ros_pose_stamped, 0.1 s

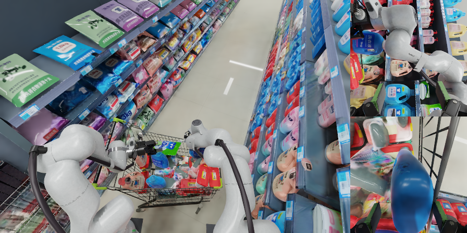R 669 -163 828, -1 -14 -99, 100 -7 0, 88. L 477 112 1139, 27 -96 0, 0 0 100, 87. Camera -77 6 2151, 63 3 -78, 7 -100 2
right_pose: {position: {x: 0.6688, y: -0.1627, z: 0.8283}, orientation: {x: 0.730, y: 0.680, z: -0.051, w: 0.050}}
right_gripper: {position: 0.0876}
left_pose: {position: {x: 0.4774, y: 0.1121, z: 1.1392}, orientation: {x: 0.701, y: 0.099, z: 0.096, w: 0.700}}
left_gripper: {position: 0.0874}

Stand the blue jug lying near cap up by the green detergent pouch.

right_pose: {position: {x: 0.6529, y: -0.1633, z: 0.8322}, orientation: {x: 0.730, y: 0.680, z: -0.052, w: 0.047}}
left_pose: {position: {x: 0.4772, y: 0.1119, z: 1.1391}, orientation: {x: 0.701, y: 0.099, z: 0.096, w: 0.700}}
left_gripper: {position: 0.0871}
